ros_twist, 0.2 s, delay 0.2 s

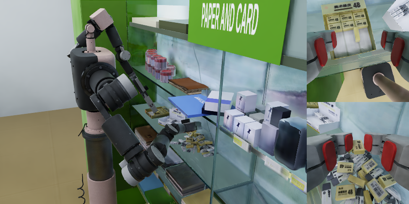R 507 -125 85, 66 65 -38, 75 -59 29, 26. L 440 297 54, 48 -18 -86, -23 -97 7, 106. Camera -225 -1331 744, 35 87 -34, 93 -38 0

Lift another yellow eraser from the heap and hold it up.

right_twist: {linear: {x: -0.122, y: 0.163, z: 0.014}, angular: {x: 0.84, y: 0.68, z: -0.43}}
right_gripper: {position: 0.026}
left_twist: {linear: {x: 0.000, y: 0.000, z: 0.000}, angular: {x: 0.00, y: 0.00, z: 0.00}}
left_gripper: {position: 0.106}
